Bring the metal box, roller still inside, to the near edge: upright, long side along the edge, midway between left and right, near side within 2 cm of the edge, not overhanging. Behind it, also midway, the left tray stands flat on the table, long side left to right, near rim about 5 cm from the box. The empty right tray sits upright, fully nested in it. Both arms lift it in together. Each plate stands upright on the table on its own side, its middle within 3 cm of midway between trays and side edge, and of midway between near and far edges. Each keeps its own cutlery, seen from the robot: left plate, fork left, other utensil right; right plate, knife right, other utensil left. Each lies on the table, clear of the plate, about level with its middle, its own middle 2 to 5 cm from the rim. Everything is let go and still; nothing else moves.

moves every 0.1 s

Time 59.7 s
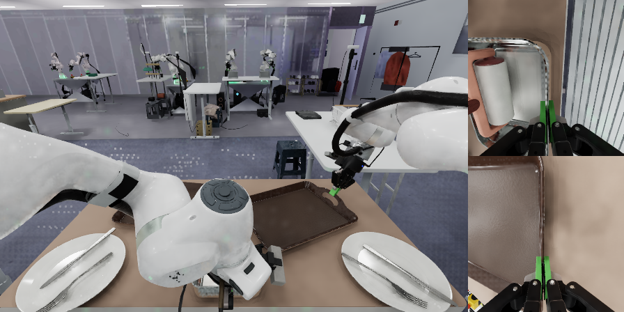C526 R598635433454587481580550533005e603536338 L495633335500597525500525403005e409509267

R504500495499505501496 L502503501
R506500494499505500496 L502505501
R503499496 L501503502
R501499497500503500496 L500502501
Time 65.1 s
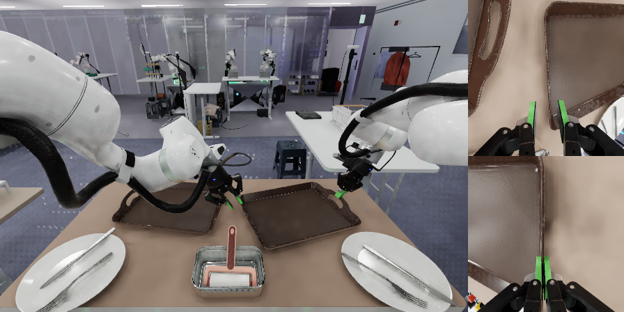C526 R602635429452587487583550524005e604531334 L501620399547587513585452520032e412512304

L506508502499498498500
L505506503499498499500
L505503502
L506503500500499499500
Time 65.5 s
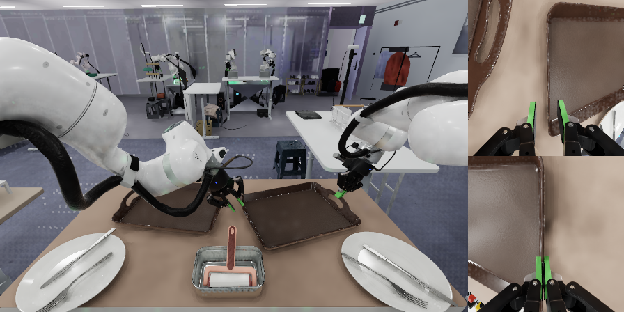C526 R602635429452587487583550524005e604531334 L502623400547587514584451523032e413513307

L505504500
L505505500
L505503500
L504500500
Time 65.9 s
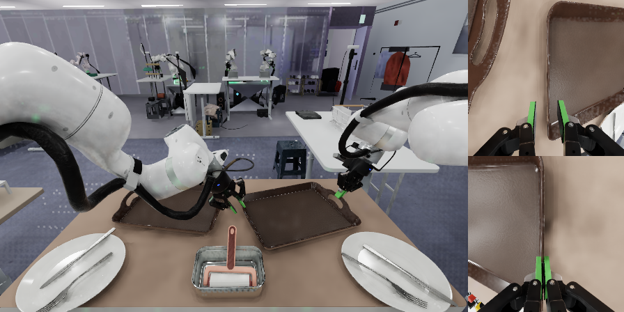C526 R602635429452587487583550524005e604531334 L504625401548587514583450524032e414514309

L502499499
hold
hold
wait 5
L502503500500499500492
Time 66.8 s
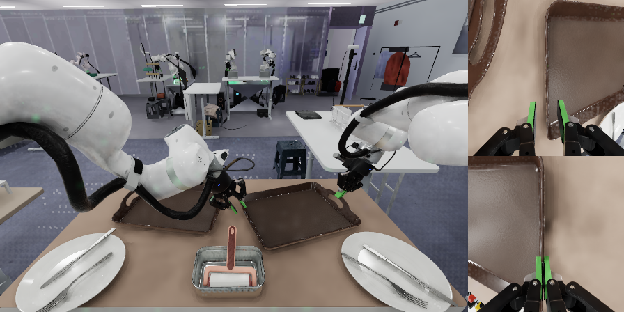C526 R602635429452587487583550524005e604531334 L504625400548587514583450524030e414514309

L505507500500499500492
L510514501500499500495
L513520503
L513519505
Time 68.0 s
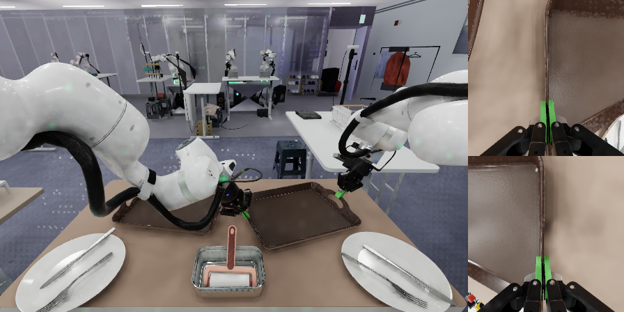C526 R602635429452587487583550524005e604531334 L510635401548587514583450524004e417518316

R499492500 L501492501
R499483499 L501483500
R499476499 L501476499
R499474499 L501473499
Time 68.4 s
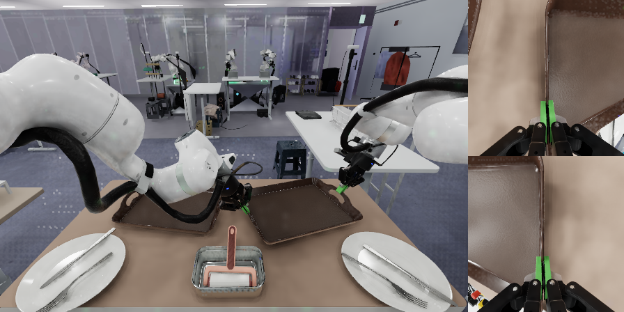C526 R602627429452587487583550524005e604529332 L510627401548587514583450524004e416517313

R499475499 L501474500
R499483499 L501482500
R499488499 L501488500
R499496500 L501495500
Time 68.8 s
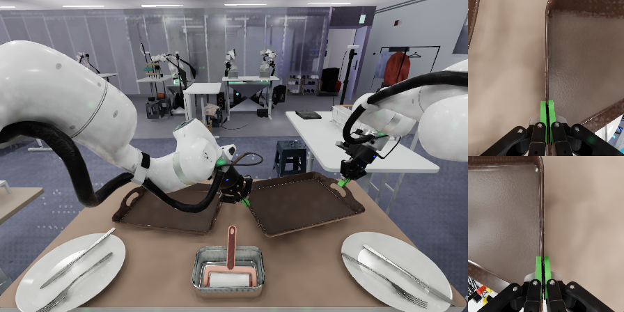C526 R602621429452587487583550524005e605528330 L510621401548587514583450524004e415515309

L501498500
hold
hold
R496499500499501500496 L496499505500501500496
R493499500499502500496 L492499509500503500496
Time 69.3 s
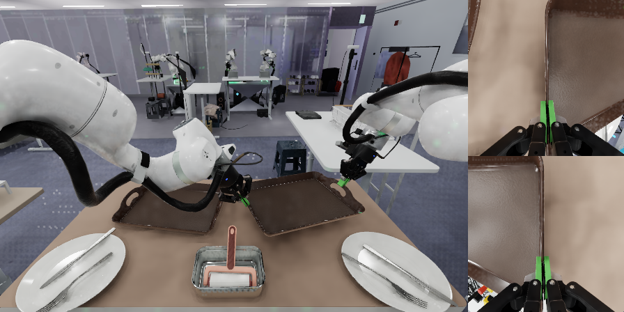C526 R602621429452587487584550523005e604528330 L509621402548587513584450523004e415515310

R485499502500505500496 L483499519500505500496
R481499502501507500496 L478499524500507500496
R485499501501505500496 L483500519500505499496
R486499501500505500496 L484499518499505499496
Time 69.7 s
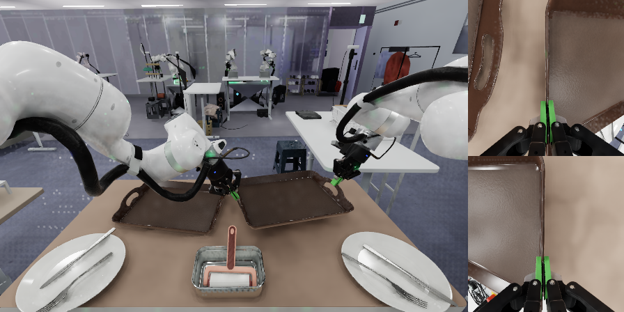C526 R595620430451587490585550516005e603526328 L501620410549587510585450517004e413516313

R484500502500506500496 L482499521500506499496
R478500502501508500496 L476499528500508500496
R486500501501505500496 L485500518500505500496
R487500500500504500496 L487500514500504500496
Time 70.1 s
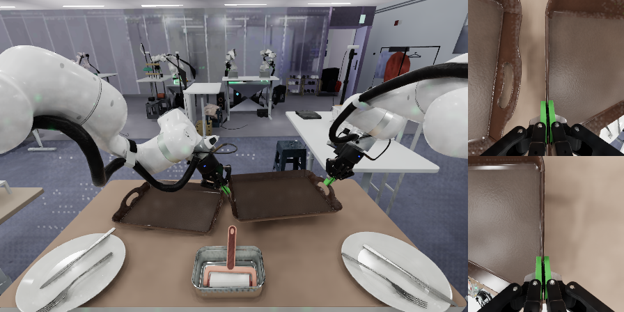C526 R588620431451587494586550509005e601524325 L493620419549587506586450510004e411518319

R482499501500506501496 L481499517500506500496
R473499501501507500496 L472499524499507500496
R470499500501506500496 L470500520499506499496
R471500498501505500496 L471500514500505499496
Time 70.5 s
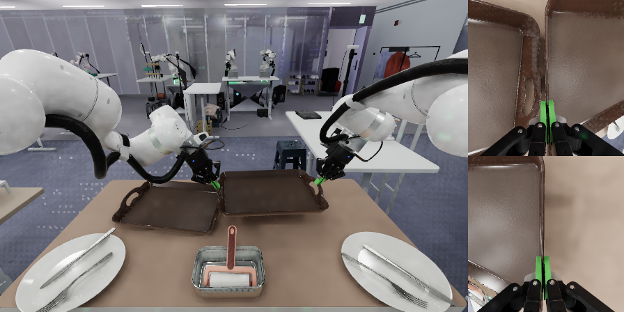C526 R578620431450587498587550502005e598522322 L482620427550587501587450503004e408520323

R471500498500504500496 L472499510500504500496
R469500497501503500496 L470498507500503500496
R468500496501503500496 L469499504500503500496
R466500495 L467500501
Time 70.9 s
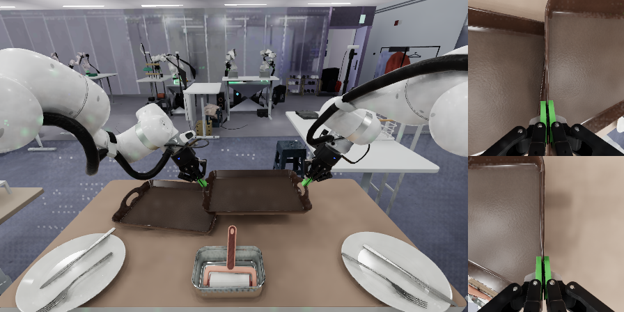C526 R564620429450587501587550499005e596520319 L468620429549587499587451499004e405520323

R466499495500502500496 L467500501500502499496
R466499496500502500496 L468499501500502499496
R466500496500503500496 L468499502500503499496
R465500496501503500496 L467499502
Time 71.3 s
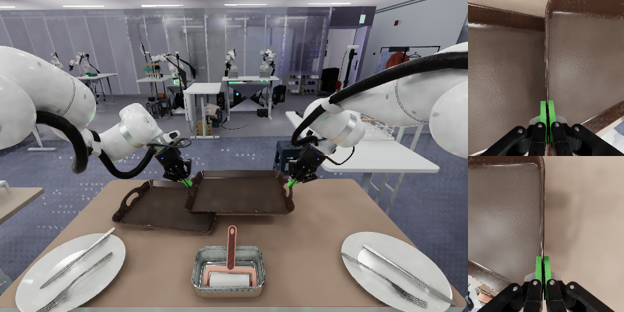C526 R550620427450587502587550496005e593520317 L453620430549587498587451497004e401519323

R466500496 L467499501500502499496
R467500496501503500496 L468499501500502499496
R466500496 L468498501500503499496
R466500496500503500496 L468498502
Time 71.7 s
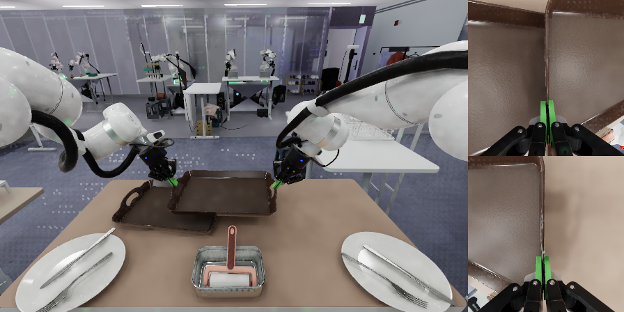C526 R535620425450587503587550494005e589519316 L439620431550587497587450494004e398519323

R466500497 L468499502500503500496
R466501497501503500496 L468500502
R465501498 L467500503500503500496
R465500497501503500496 L467500502e486504505
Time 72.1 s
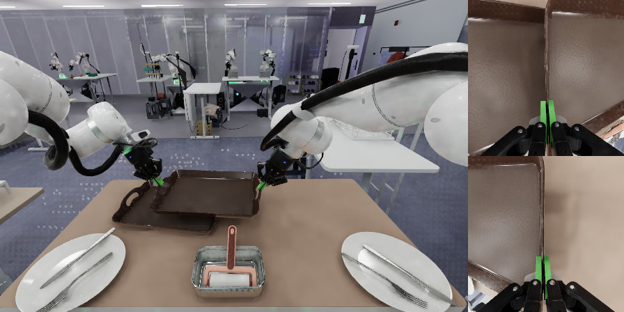C526 R520620423451587505586550491005e586520316 L425620432549587496587451491004e395520323

R466500498 L468500502499502499496
R466500498500502500496 L468500502499502499496
R466500498500502500496 L468500503500503499496
R466501499500503500496 L468500504
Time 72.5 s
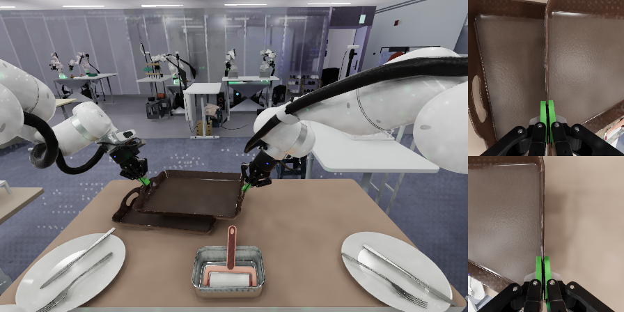C526 R506620421450587506586550488005e581522317 L410620432549587494586450489004e390521325

R467501499 L469500503500502499496
R471501500 L473500502
R482500501 L484500502500502500496
R486501502501501500496 L487500501
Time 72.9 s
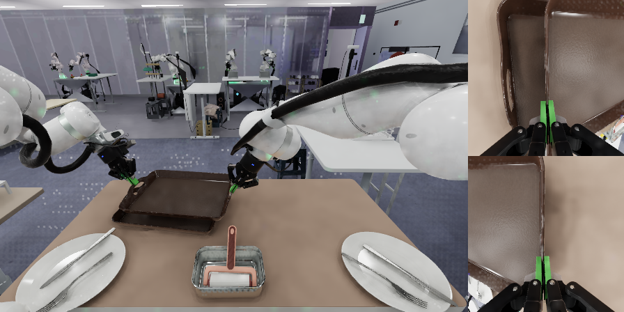C526 R495620420451587506586550487005e577524318 L400620433549587493586451488004e386523327

R486501502 L488501501
R484501502 L486501501
R487501502 L489502501
R492501502 L493501501
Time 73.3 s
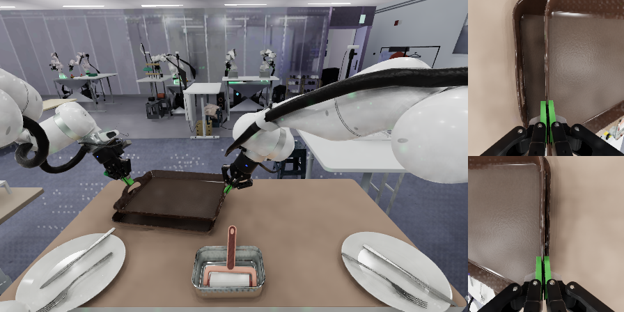C526 R490621420451587507586550487005e575525319 L395621434549587493586451487004e385524328

R492500502 L494500500
R491500502 L493500500
R492500502 L493501501
R492501502 L494502501
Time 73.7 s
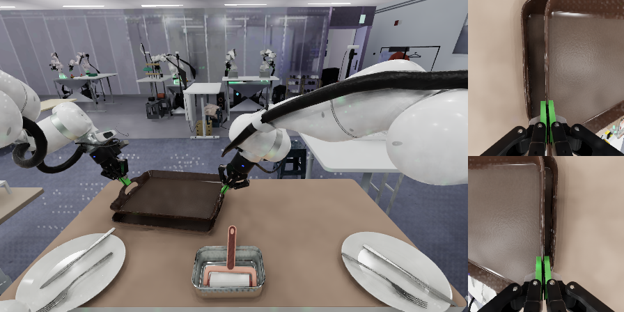C526 R487621420451587507586550486005e574526320 L392621434549587493586451487004e384525329

R494501502 L496501501
R497500502
R499500502
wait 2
R499502501 L501503500
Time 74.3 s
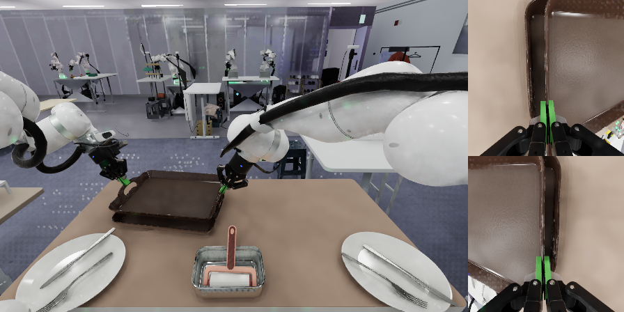C526 R486621420451587507586550487005e574526320 L391621434549587493586451487004e384525329

R499505501 L500505499
R498510501 L500510499
R498513501 L499512500
R498510500 L500509500
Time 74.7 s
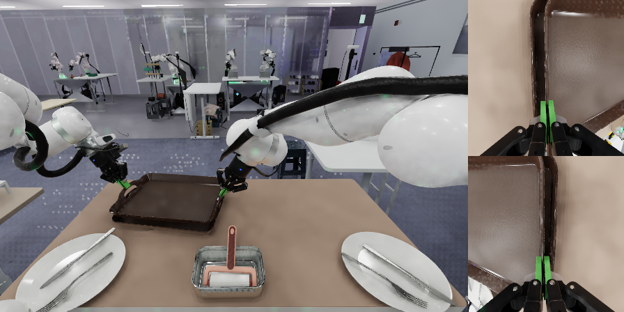C526 R486625420451587507586550487005e573528321 L391625434549587492586451487004e383526330

R499507500 L501507500
R499506500 L501506500
R499508500 L501508500
R499508500 L501508500
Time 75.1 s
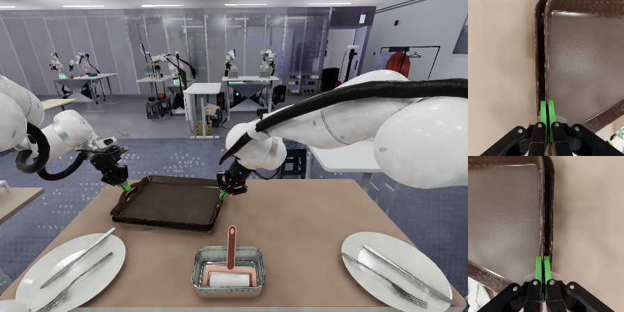C526 R486628421451587507586550487005e572529322 L390628434549587492586451487004e383527331

R499506500 L501507500
R500504500 L501504500
R499503500 L501503500
R499502500 L501502500
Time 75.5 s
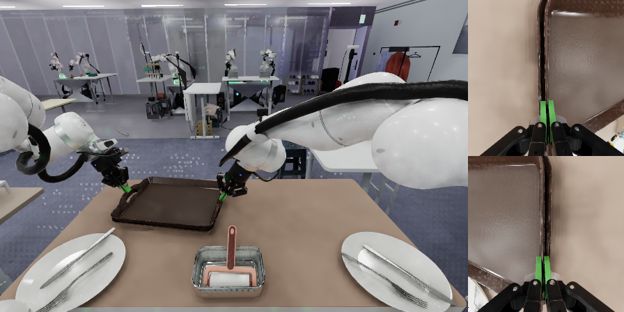C526 R486630421451587508586550487005e572529323 L390630434549587492586450487004e383527332

R500500500500501500530 L501501500500501499530
R500499500500501500530 L500499500500501499530
R500499500500500500528 L500499500500500500527
R501500498500499500517 L498500501501499500518
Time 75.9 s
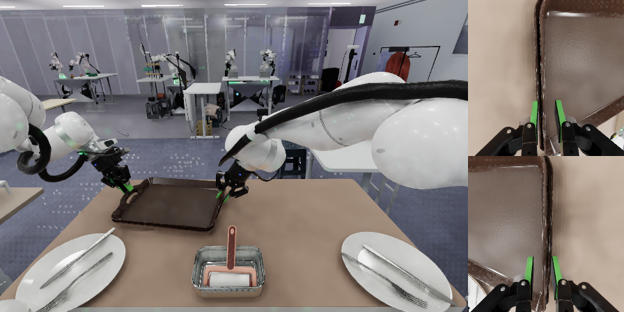C526 R485630421451587508586550486031e572529323 L391629434550586492585450487029e382528332

R502501499500500500507 L498502500500500500509
R502501499 L498501500
R501501499
hold
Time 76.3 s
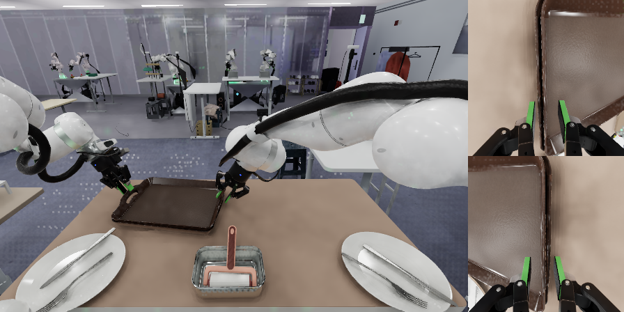C526 R486630421451587508586550486034e572529322 L391630434550586492585450487034e382528332

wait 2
R501501498 L499502501
R501502497 L498503501
R500506497 L499506501
R498508498 L500508501
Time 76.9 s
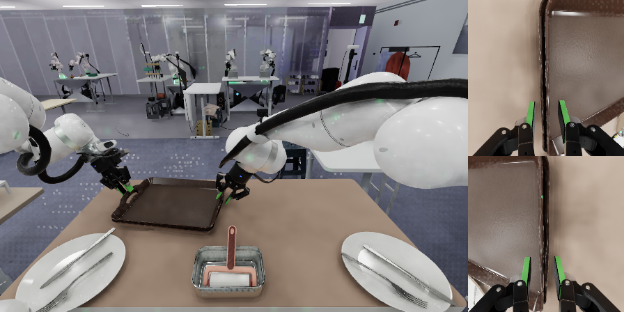C526 R486631419451587508586550486034e572529322 L390631434550586491585450487034e382528333

R495511499500499500500 L503511500
R494512501 L505511500
R495508502 L504507500
R497505503 L503504500
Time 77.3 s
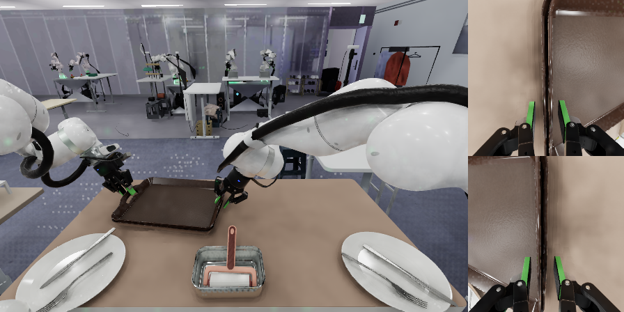C526 R484635419451587508586550487034e571531324 L391635434550586491585450486034e382529334

R497503501 L502503500
R497503501500500500466 L502503500501499500466
R498502501500500500466 L502501500501500500466
R499500502500500500469 L501500499500500500470
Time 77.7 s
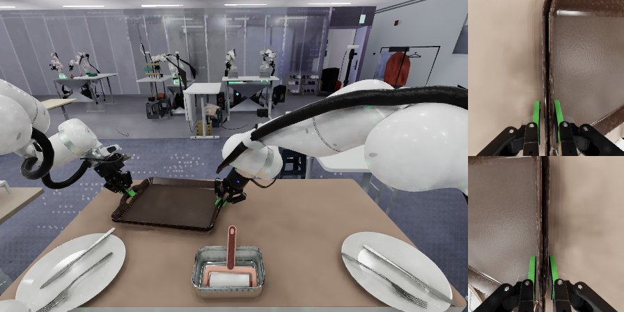C526 R484636419451587508586550487016e570531324 L392636434550586492585450486017e382529334

R500500501500500500480 L501499499500500500479
R500498501500500500488 L500497500500500500487
R499496501500500500488 L501496500500500500487
R499492501500500500488 L501492500500500500487
R500488501 L500488500
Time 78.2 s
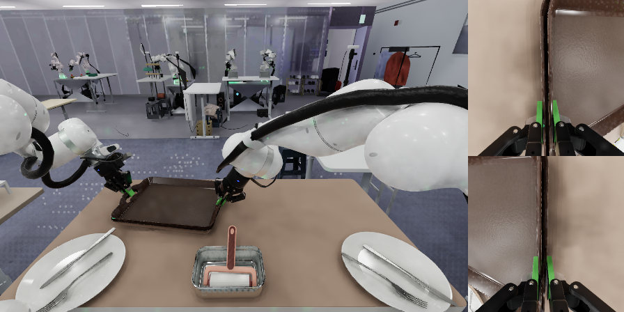C526 R484635420451587508586550487012e570531324 L392634434549587492585450486013e382529333

R500489500 L501488499
R500492500 L501492499
R499496500 L500496499
R499497500 L500497499
R499497500 L500497499
R500497501 L501497500
R500497501 L501497500
